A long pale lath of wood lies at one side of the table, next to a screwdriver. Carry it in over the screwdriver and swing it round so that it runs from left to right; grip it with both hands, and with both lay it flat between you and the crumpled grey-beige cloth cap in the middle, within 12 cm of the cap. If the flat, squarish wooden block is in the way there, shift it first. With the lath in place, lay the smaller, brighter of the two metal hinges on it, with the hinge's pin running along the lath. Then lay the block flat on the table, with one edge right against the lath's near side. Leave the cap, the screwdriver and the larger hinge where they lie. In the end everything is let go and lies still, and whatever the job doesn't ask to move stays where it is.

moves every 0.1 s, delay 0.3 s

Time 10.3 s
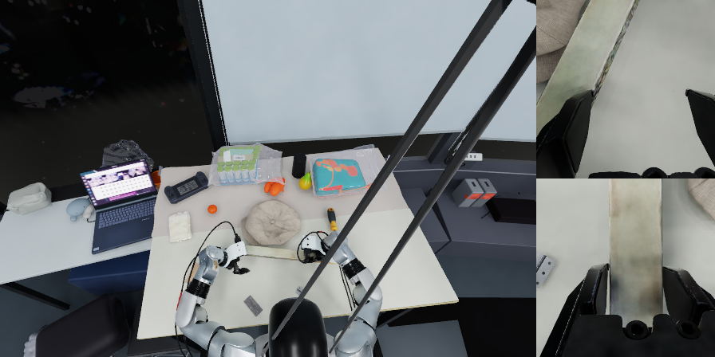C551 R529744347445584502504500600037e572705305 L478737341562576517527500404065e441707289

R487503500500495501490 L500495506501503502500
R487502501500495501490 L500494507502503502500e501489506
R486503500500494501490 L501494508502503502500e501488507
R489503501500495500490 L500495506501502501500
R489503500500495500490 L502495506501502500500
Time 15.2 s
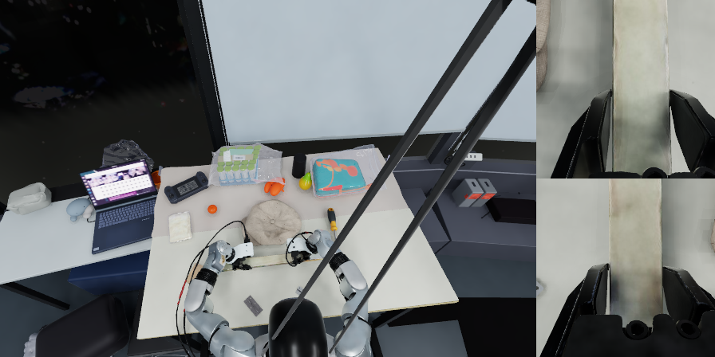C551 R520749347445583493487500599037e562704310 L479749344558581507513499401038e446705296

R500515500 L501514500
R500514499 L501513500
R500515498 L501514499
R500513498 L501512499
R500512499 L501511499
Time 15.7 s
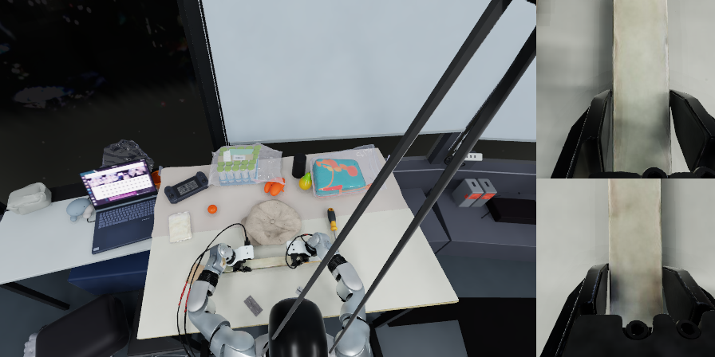C551 R520755347445583493488500599037e559706310 L479755344558581507513499401038e447708296

R500511499 L501510499
R501509498 L501508499
R501508498 L501507498
R501506498500499499523 L501505498499500500523
R500505498500499499523 L501504498499500500523
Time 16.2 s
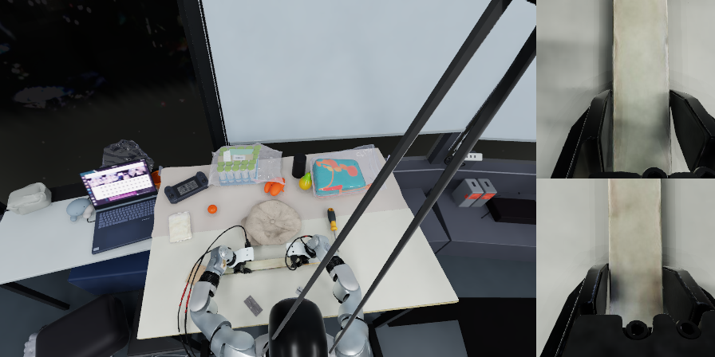C551 R520758348445583493488500599037e557708310 L479759344558581507513499401038e448710296

R501504497499499499518 L500503498499500500517
R503504498 L499503498
R503504498 L499503498
R503504498 L499503498
R502503498 L499503498
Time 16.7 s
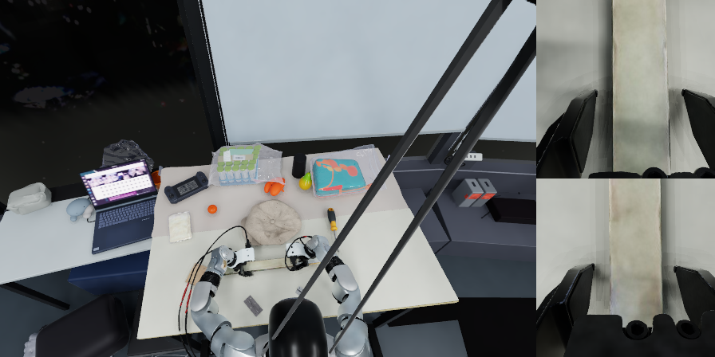C551 R519759348444583494487499599059e557708309 L480759344558581507512500401059e448710296

R502501498 L499501499
R502499499 L499499499
hold
hold
hold
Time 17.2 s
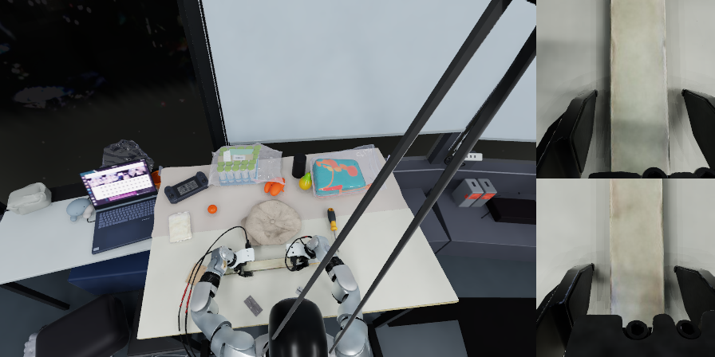C551 R519759347445583493487500599059e557708309 L480760344558581507513499401059e448710296

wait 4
R501487500 L500492501500500500495
R502475500500501500500 L500485501500500500495
R514472498500508504500 L501479501
R522476496499514508500 L502478500
R518485496500512507500 L502484500
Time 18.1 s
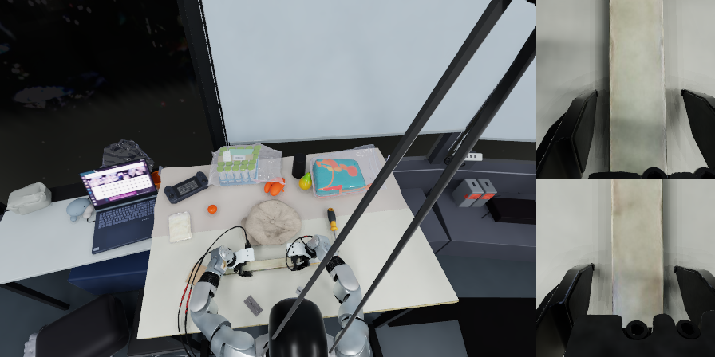C551 R521756348447584494488500599059e560707309 L479758344557582506513499401056e448709296

R516486497501512508500 L502491501
R523487497501514509500 L501497501
R524488499501514508500 L500498502
R522486499502514509500 L500498502
R526486499503515510500 L500498502
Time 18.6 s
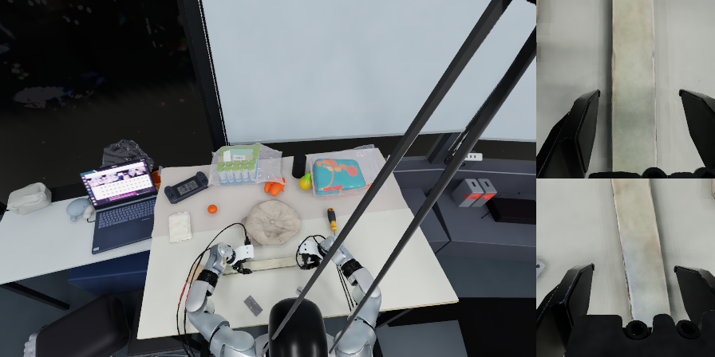C551 R533750346441580504507501600059e574705303 L480752344558582506513498401055e446707296

R526488500503514508500
R520486502503512508500
R518487502504511507500
R521488501503512507500
R516489501504510506500
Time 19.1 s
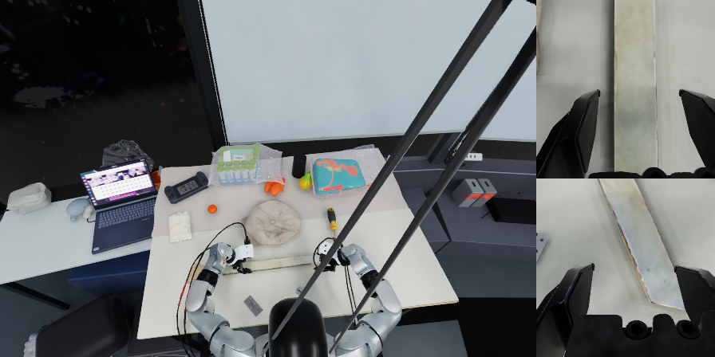C551 R544747345435574517527501596059e584705294 L480752344558581506513499401055e446707296

R509491503503506505500
R508492503503505504500
R509493502502505503500
R511495502502506503500
R509494502502505503500
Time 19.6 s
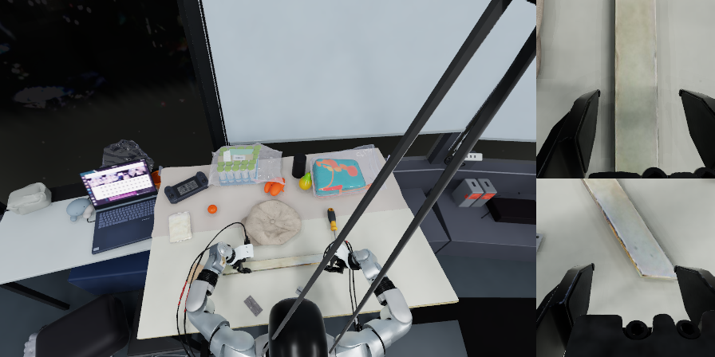C551 R550744344434570526538501593059e588704289 L480752344558581507513499401055e446707296

R509494502503505503500
R510494501503505503500
R509494501502505503500
R505494502502503502500
R503495503
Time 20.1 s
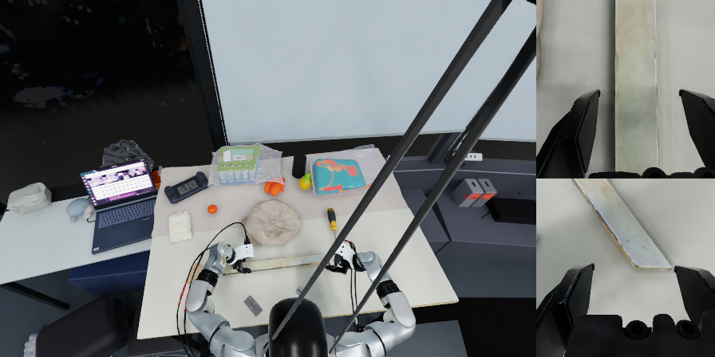C551 R555744344434568532544501590059e590703287 L480752344558581506513499401055e446707296

R502497502
R503497502
R503497502
R503497502
R502498501
R502499501
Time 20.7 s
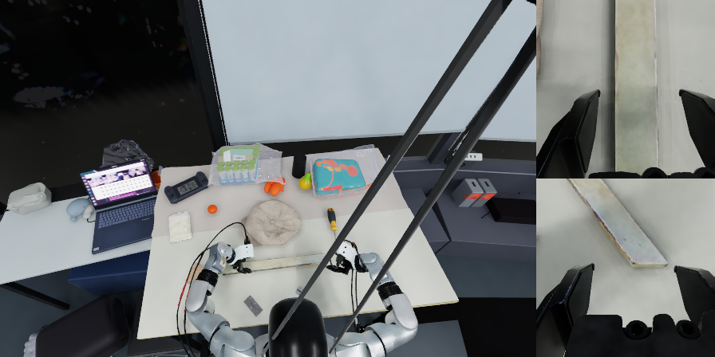C551 R555743344434567533546501589059e590703286 L480752344558581506513499401055e446707296

hold
hold
hold
hold
L501500500e500500500
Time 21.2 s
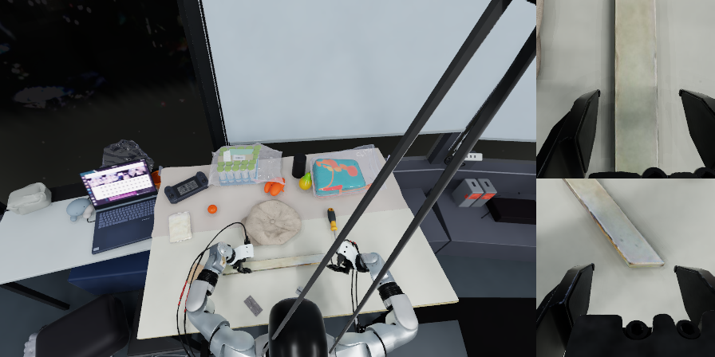C551 R556742345434567535547500588059e590703285 L480752344558581506513499401055e446707296

L504500501501500499500e500501500
L508500503502499497500e501502500
L513500505504498496500e501503500
L517500506504497495500e502504500
L520501505505497494500e502505500
L523502506505496493500e503505501
L526501506505495492500e503506501
L529500506505494491500e505507501
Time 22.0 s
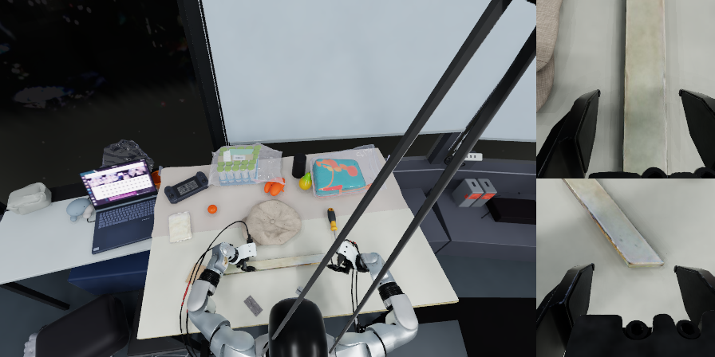C551 R556742345434567535547500588059e590703285 L485751347562577513516504401055e447708296

L531499506505492490500e505508501
L531499506505491490500e505508501
L532498505504491489500e506508501
L532498503503490489500e506508501
L532498501502489489500e506509500
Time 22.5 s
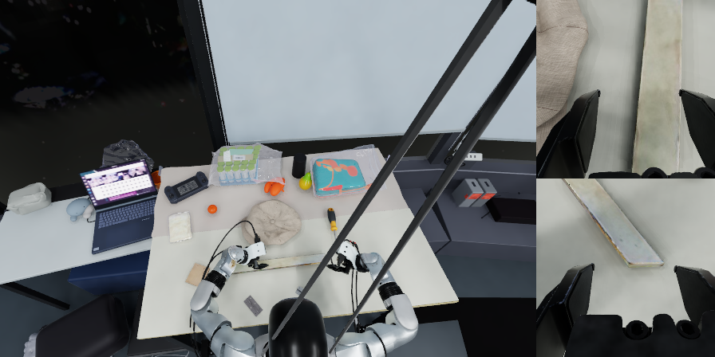C551 R556742345434567535547500588059e590703285 L497750351570566528527511404055e449710297

L531499499501488490500e507509500
L530499497500488491500e507510500
L528500494498487491500e507510500
L526501491497487492500e508510499
L524503488496487493500e508510499
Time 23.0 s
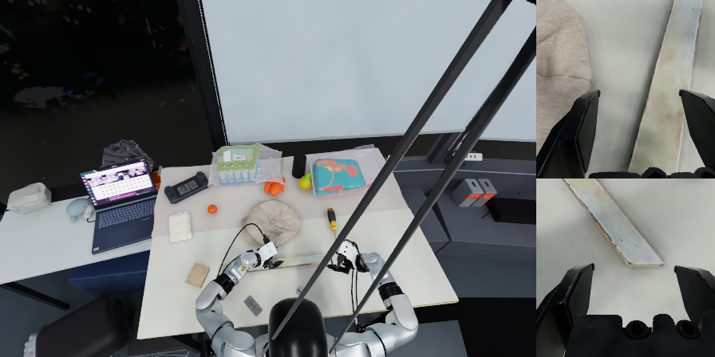C551 R556742345434567535547500588059e590703285 L511748353573553543545510411055e452714298

L523504486495488495500e508510499
L521505483494488496500e509510499
L518506480493489497500e509510499
L516508477492490499500e508510498
L514508475492490500500e509509498
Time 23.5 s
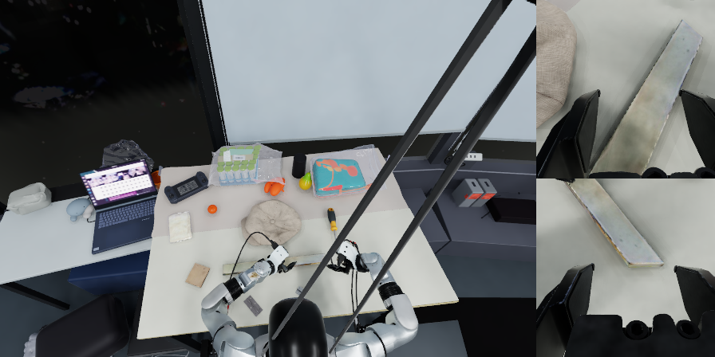C551 R556742345434567535547500588059e590703285 L521748350568547556563501423055e456718298

L512508472492491502500e509509498
L510508470492493503500e508509497
L509508469492494504500e509509497
L507507469493495504500e508509497
L505507469494496505500e508508497
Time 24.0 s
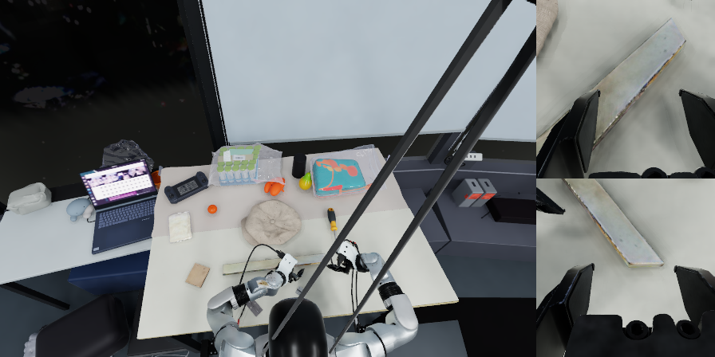C551 R556742345434567535547500588059e590703285 L526751342558553562576494435055e459722297

L504505469494498505500e508508497
L502504469494499506500e508508497
L502503470495499506500e507507496
L501503472496500506500e507507497
L500502474497501505500e506506497
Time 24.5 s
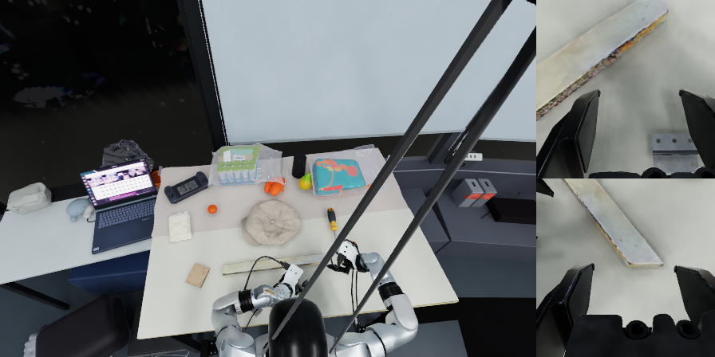C551 R556742345434567535547500588059e590703285 L527752331548563561581494442055e463724297

L499501476497501505500e505506496
L500501478498501504500e505505497
L500501480498502504500e505505497
L500501484498502503500e504504497
L501500486498502502500e503504497
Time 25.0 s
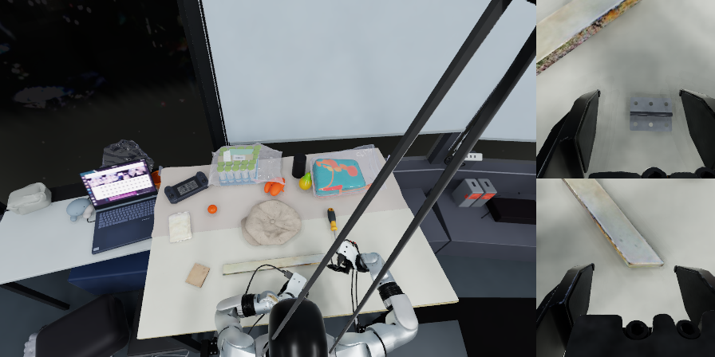C551 R556742345434567535547500588059e590703285 L526752323542568560583499444055e465726296

L501500490e502503498
L501501492e501502498
L502501493
L502502493
L502502494
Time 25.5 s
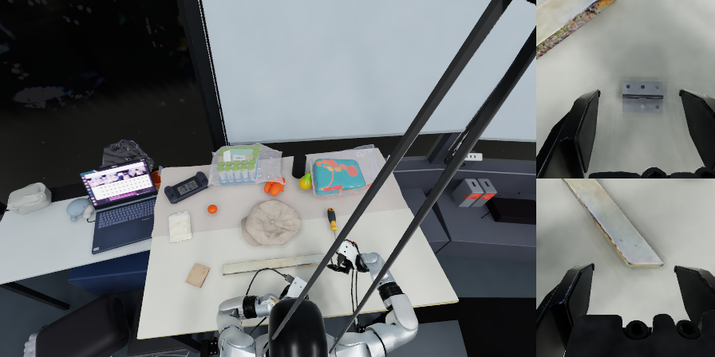C551 R556742345434566535547500588059e590703285 L526752320539570559583501444055e466727296

L502501494
L502501496
L501500497
hold
hold
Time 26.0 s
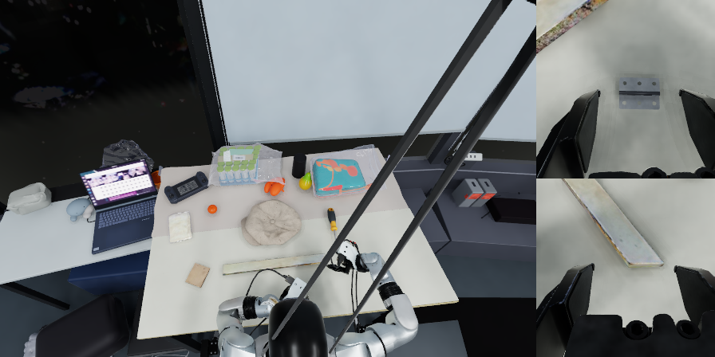C551 R556742345434566535547500588059e590703285 L526752319540571558582500443055e466727295

hold
hold
L502508503498501502500
L504515506496502503500
L502521506496501504500
L500522505498501503500
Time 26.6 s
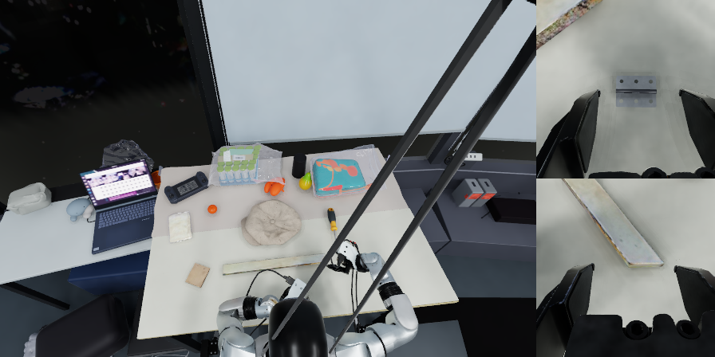C551 R556742345434566535547500588059e590703285 L527752318541571557582500443055e466727295

L499516503
L499512503
L498506503501499501474
L498503503501499501474
L498502501500500501485
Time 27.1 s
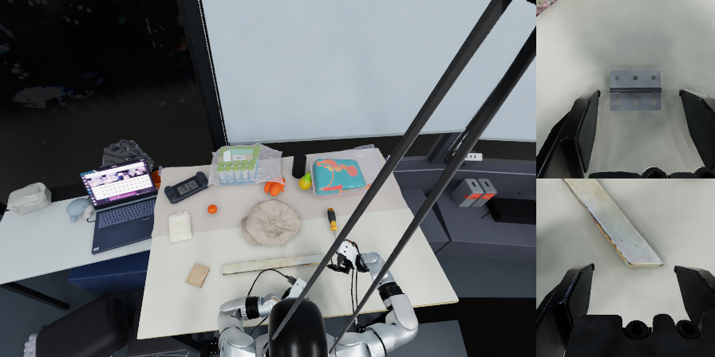C551 R556742345434566535547500588059e590703285 L528760319540575553580499441055e467728295

L499502501500500501492
L499502501500500501492
L499502501500500501492
L499495501
L498488500
L499480500
L501473500
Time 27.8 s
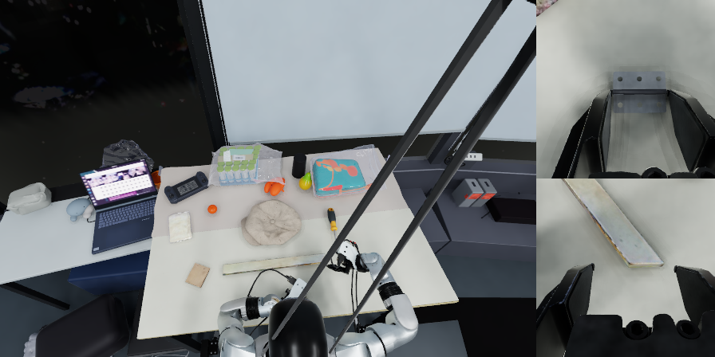C551 R556742345434566535547500588059e590703285 L527760320539574554581500441037e467728295

L502480500
L502489499
L502495500
L501496501
L501496501
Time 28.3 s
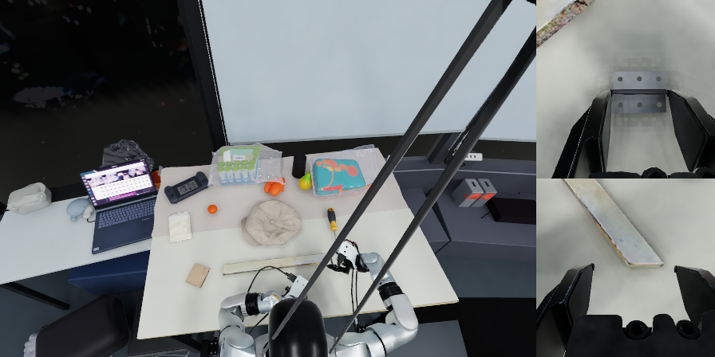C551 R556742345434566535547500588059e590703285 L527754320538575554581501442037e468726298

L501496501
L501497501
L501498501
hold
hold
hold
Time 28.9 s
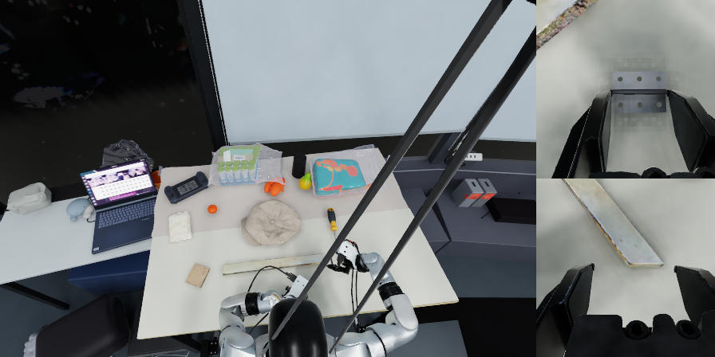C551 R556742345434566535547500588059e590703285 L527753320539575554581501441037e467726298

hold
L490497505500495500490
L480493510500491500490
L469491515500486499490
L465491517499484499490
L469493515499485499490
L469494516499485499490
L465497517500484499490e478489496
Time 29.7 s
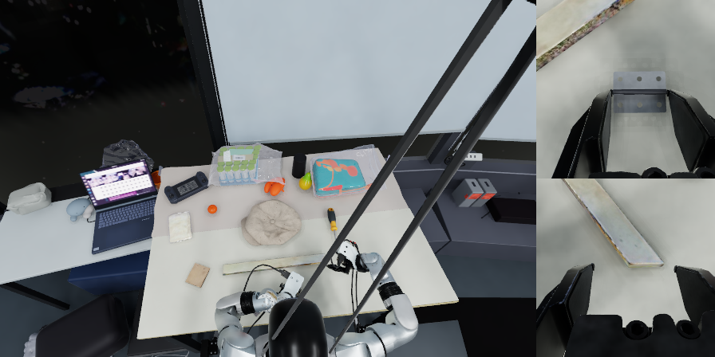C551 R556742345434566535547500588059e590703285 L518750325531574559588501453037e463724297

L464498518500483500490e477487496
L465499517500483499490
L467500517500483498490
L465500518500483499490
L465501519500484499490
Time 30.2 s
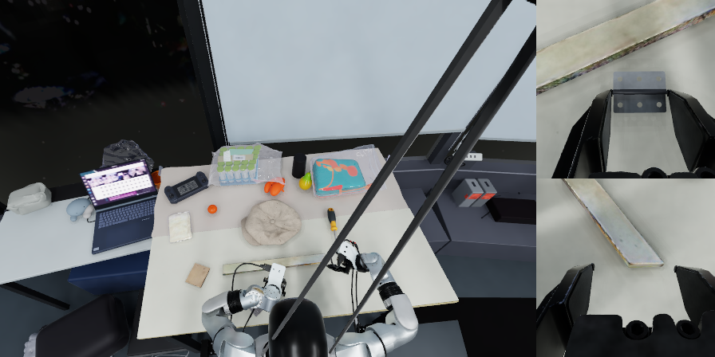C551 R556742345434566535547500588059e590703285 L504749331517574565597501474037e454720294

L466502518500485500490
L468503516500486500490
L474502513500488500490
L482502509500492500490
L485502507500493500490
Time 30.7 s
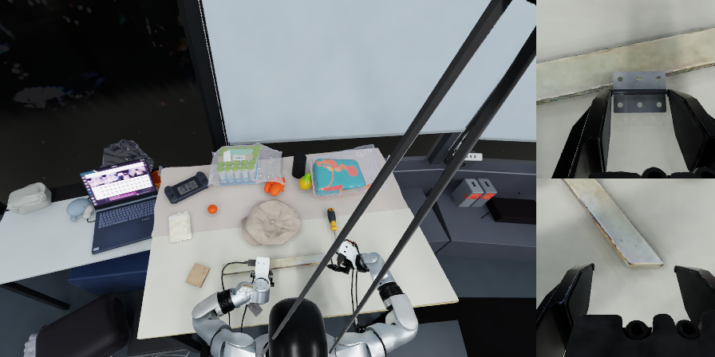C551 R556742345434566535547500588059e590703285 L490749337503574567600500495037e448717291

L485502507500493500490
L484502507500493501490
L485501507500493501490
L486502506500494501490
L486502506500494501490
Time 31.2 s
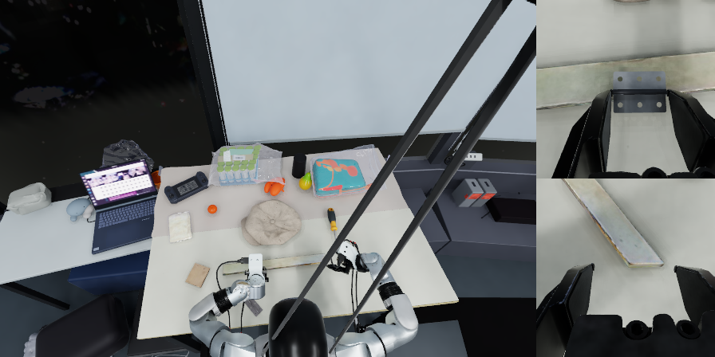C551 R556742345434566535547500588059e590703285 L485750340498574567600499504037e447717290

L486501505500494501490
L487501505500495501490
L490501504500496500490
L492501503
L494501502
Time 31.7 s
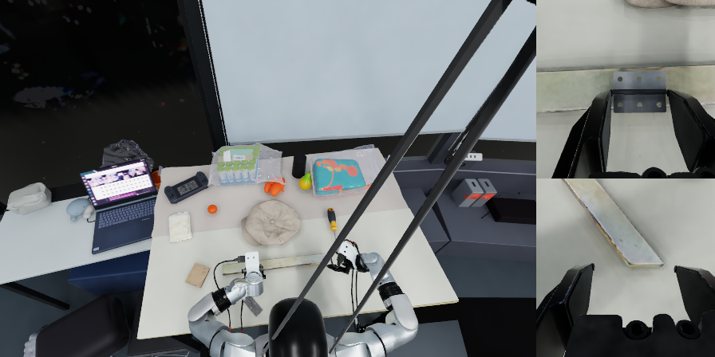C551 R556742345434566535547500588059e590703285 L481750342494574567600500510037e446716290

L494500501
L494501501
L494501501
L495500501
L497500501
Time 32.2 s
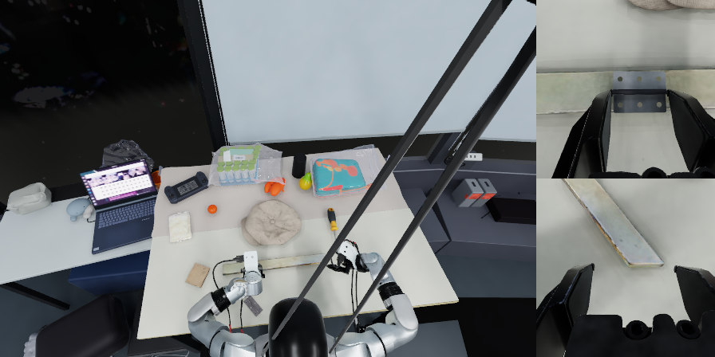C551 R556742345434566535547500588059e590703285 L480750342493575566599499511037e446716290

hold
hold
hold
hold
L500505501
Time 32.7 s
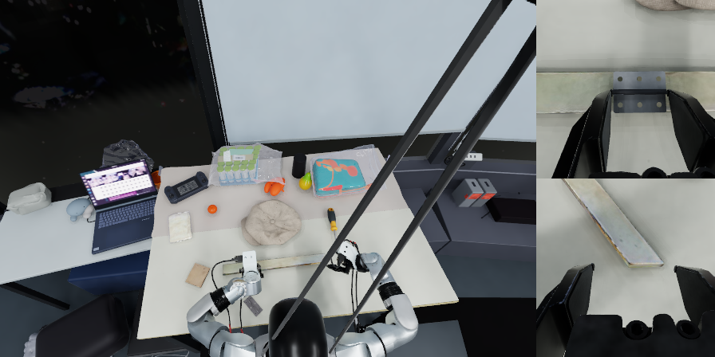C551 R556742345434566535547500588059e590703285 L479750342492575566599500512037e446716289

L500510501
L500509501
L500508501
L500508502
L501509502
L501507501
L501506500
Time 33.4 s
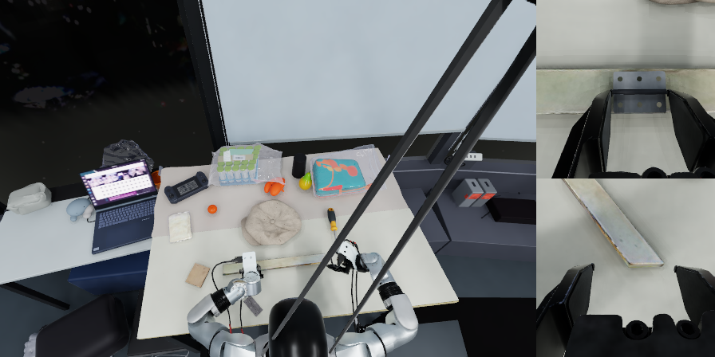C551 R556742345434566535547500588059e590703285 L479754343492575566599499513037e446717289

L501505500
L501503500501500501516
L501502500500500501516e503506498
L501502499500500501511
L499502499
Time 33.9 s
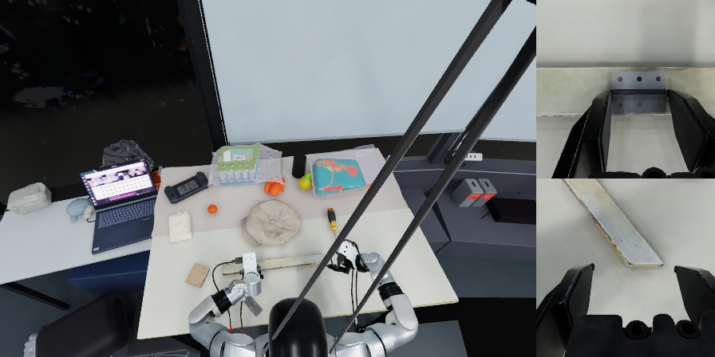C551 R556742345434566535547500588059e590703285 L479756343492574566599499513040e447718288

L499502499
L499502499
L499502499
L500500499
L500498499
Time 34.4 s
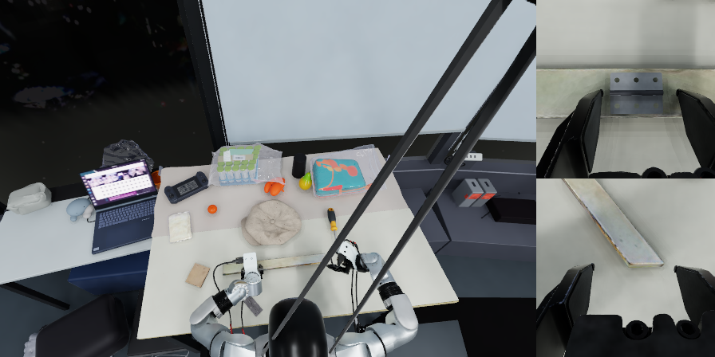C551 R556742345434566535547500588059e590703285 L480756343492574567599499513051e447719288

L500498499
L501498499
L501498500
L502498500
L502498500
